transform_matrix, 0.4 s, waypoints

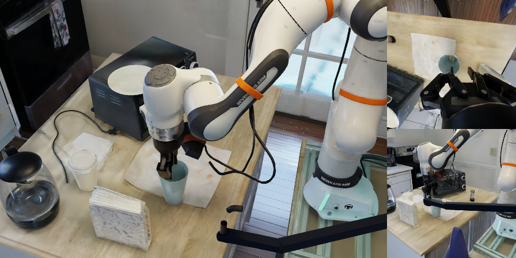R 443 196 185, 0 -14 -99, -7 99 -14, 48. Camera 153 940 1038, 22 -72 -66, -96 -30 1
matrix: -0.997 -0.071 0.004 0.443 -0.071 0.988 -0.137 0.196 0.006 -0.137 -0.991 0.185; gripper: 0.048

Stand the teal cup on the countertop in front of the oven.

matrix: -0.998 -0.060 0.007 0.453 -0.060 0.988 -0.143 0.202 0.002 -0.144 -0.990 0.180
